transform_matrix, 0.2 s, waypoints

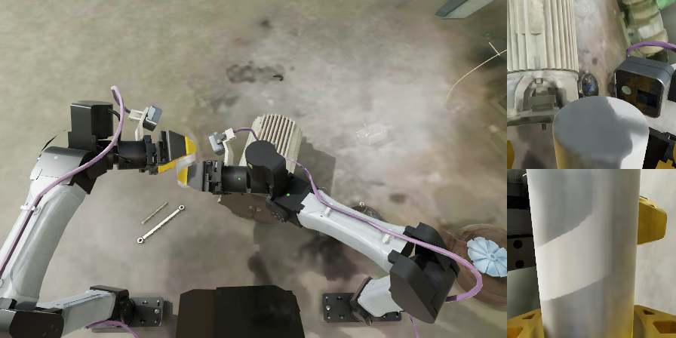R 251 112 305, 13 98 -13, 34 -17 -92, 42. L 299 122 320, 25 -87 -42, -21 -47 86, 90. Camera -26 -16 886, 45 -2 -89, -2 -100 1
right matrix: 0.930 0.344 0.126 0.251 -0.072 -0.165 0.984 0.112 0.359 -0.924 -0.129 0.305; gripper: 0.042
left matrix: 0.945 -0.209 0.253 0.299 0.129 -0.473 -0.872 0.122 0.302 0.856 -0.420 0.320; gripper: 0.090

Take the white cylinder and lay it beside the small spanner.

right gripper: 0.036
left matrix: 0.933 -0.234 0.274 0.299 0.135 -0.477 -0.868 0.122 0.334 0.847 -0.413 0.325
